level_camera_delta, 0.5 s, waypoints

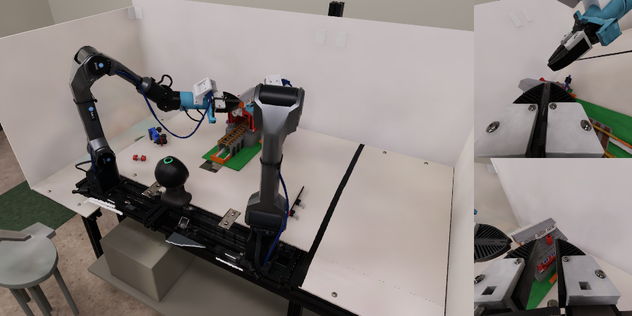R 90 499 1070, -23 25 94, 97 1 23, 26. L -7 506 1069, 95 17 26, 15 50 -85, 0. Camera 840, 0 57 82, 100 0 0

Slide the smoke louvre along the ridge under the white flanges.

R500500500500501500500 L506500514498499500500
